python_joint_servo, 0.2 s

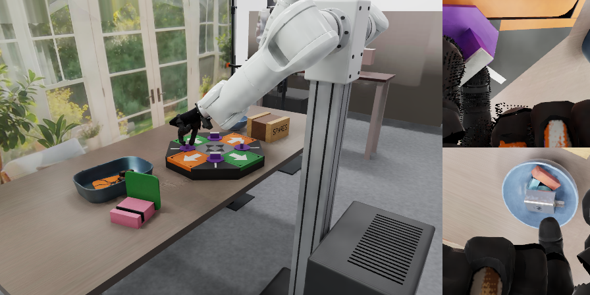R joints 43 -84 -99 -110 65 13 -24, 477 -317 202, -10 10 -99, -92 38 13, 28, tips -9 -136 194, 3 -159 189, 0 -131 118, 8 -123 102, 20 -127 101. L joints 42 -86 -17 -63 91 59 -75, 528 48 64, -5 -3 -100, 76 65 -6, 10, tips -19 150 187, -8 155 176, -19 132 96, -3 134 89, 8 132 78. Camera -325 938 550, 56 -73 -38, -79 -61 0
right.servo_j([0.742, -1.471, -1.729, -1.914, 1.142, 0.219, -0.420])
right.gripper.move(0.028)
right.move_thumb(-0.009, -0.136, 0.194)
right.move_index(0.003, -0.159, 0.189)
right.move_middle(0.000, -0.131, 0.118)
right.move_ring(0.008, -0.123, 0.102)
right.move_little(0.020, -0.127, 0.101)
left.servo_j([0.741, -1.501, -0.301, -1.092, 1.580, 1.034, -1.307])
left.gripper.move(0.010)
left.move_thumb(-0.019, 0.150, 0.187)
left.move_index(-0.008, 0.155, 0.176)
left.move_middle(-0.019, 0.132, 0.096)
left.move_ring(-0.003, 0.134, 0.089)
left.move_little(0.008, 0.132, 0.078)

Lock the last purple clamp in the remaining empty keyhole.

right.gripper.move(0.030)
left.gripper.move(0.000)
left.move_thumb(-0.020, 0.150, 0.186)
